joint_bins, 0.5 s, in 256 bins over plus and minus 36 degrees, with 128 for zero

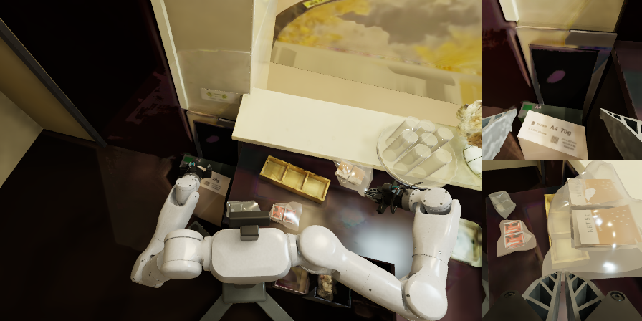R joints -7 34 3 -94 49 0 81, 230 -478 283, 47 53 -71, 79 -60 7, 1. L joints 98 -55 -81 -125 -51 52 29, 450 201 134, 78 -10 -61, -14 -99 -2, 83. Camera -126 34 1279, 46 -2 -89, -4 -100 0

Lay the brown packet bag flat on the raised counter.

93 100 160 132 149 172 83 0 128 128 128 128 128 128 128 255
